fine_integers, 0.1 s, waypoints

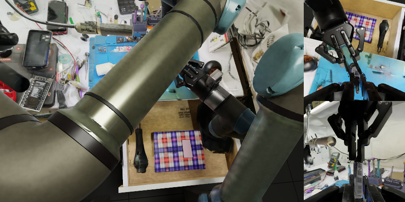R 540 -103 165, 79 61 -6, 60 -79 -11, 17. L 558 -92 215, -26 -6 -96, -22 97 0, 13. Camera 193 42 776, 32 -9 -94, -9 -99 6
53956,-10339,16513,-19003,-5299,-17297,1689,55816,-9244,21497,3242,-28503,431,1279

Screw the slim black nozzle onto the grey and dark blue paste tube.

53972,-10318,16481,-19048,-5341,-17274,0,55695,-9248,21123,876,-28879,696,0
